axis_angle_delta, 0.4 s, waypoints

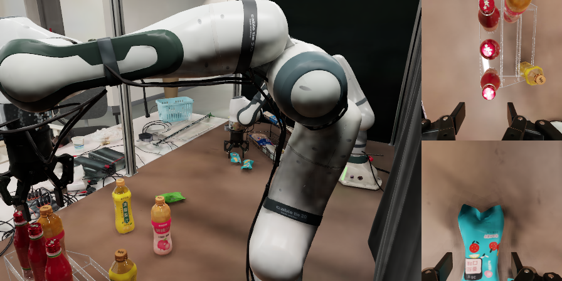R 591 -427 25, 0 0 -100, -82 -57 0, 76. L 397 793 413, -2 0 -100, -15 -99 0, 60. Camera -169 1082 762, 49 -80 -35, -85 -53 0

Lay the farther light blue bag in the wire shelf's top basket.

right position: 0.0 0.0 0.0; rotation: 0.05 0.08 1.00 0.1; gripper: 3.9
left position: 0.0 0.0 0.0; gripper: 6.0
